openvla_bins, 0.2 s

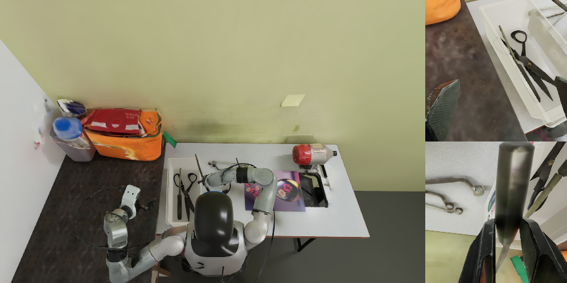R -29 190 1030, -27 25 93, -90 28 -34, 18. L -272 221 893, 32 -27 91, 93 29 -24, 82. Camera 1124, 1 -56 -83

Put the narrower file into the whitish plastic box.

105 131 132 125 142 143 0 128 128 128 128 128 128 255
